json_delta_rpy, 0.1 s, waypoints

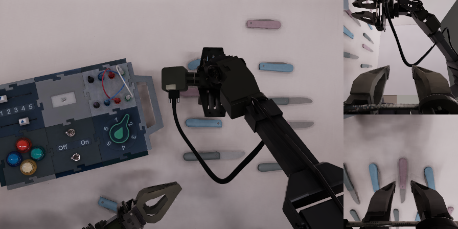R 427 -179 35, -1 0 -100, 100 -3 -1, 36. L 217 -77 196, 50 -86 1, 0 2 100, 44. Camera 301 -4 844, 8 -11 -99, -4 -99 11

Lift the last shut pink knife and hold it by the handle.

{"right": {"position": {"x": 21.0, "y": -17.6, "z": 37.3}, "rotation": {"roll": 0.1, "pitch": -0.7, "yaw": -7.0}, "grip": 0.86}, "left": {"position": {"x": -0.3, "y": 0.6, "z": -2.5}}}
